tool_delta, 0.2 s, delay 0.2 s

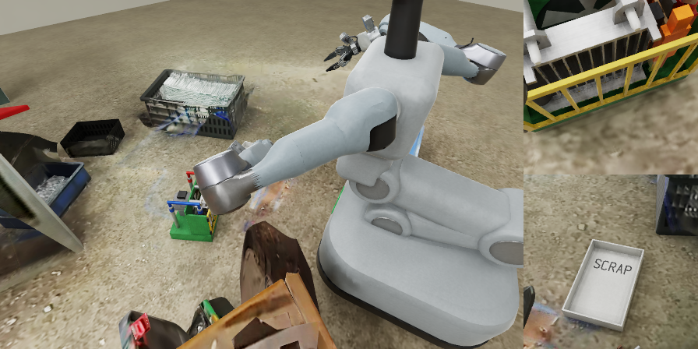R 281 548 1225, -81 58 6, 7 -1 100, 101. L -168 822 763, -57 77 28, 43 -2 90, 101. Camera 1090, 0 71 70, 100 0 0

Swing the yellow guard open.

L502495501501501501500
